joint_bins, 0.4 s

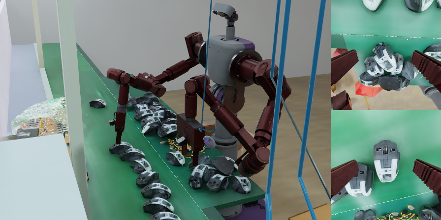R joints 164 -109 -118 -44 18 110 52, 576 8 77, 13 -4 -99, -30 -95 0, 92. L joints 39 56 -55 -114 -69 128 -59, 382 408 130, -1 -1 -100, 3 -100 1, 92. Camera 947 1676 836, -32 -88 -34, -94 34 0

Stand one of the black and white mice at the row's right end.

118 128 123 132 127 115 131 255 128 128 128 128 128 128 128 255
